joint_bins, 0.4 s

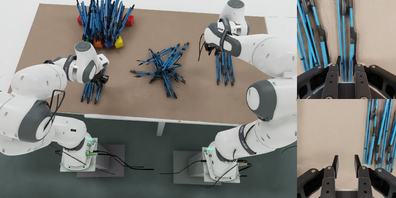R joints 6 -2 1 -126 -1 123 10, 516 -324 122, 0 0 -100, -1 -100 0, 32. L joints -9 -22 -13 -164 -9 141 -8, 325 317 18, -5 0 -100, -4 -100 0, 23. Camera -188 -4 1097, 38 2 -93, 7 -100 0

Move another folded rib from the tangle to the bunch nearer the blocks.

128 128 128 128 128 128 128 94 129 128 128 128 128 128 129 1
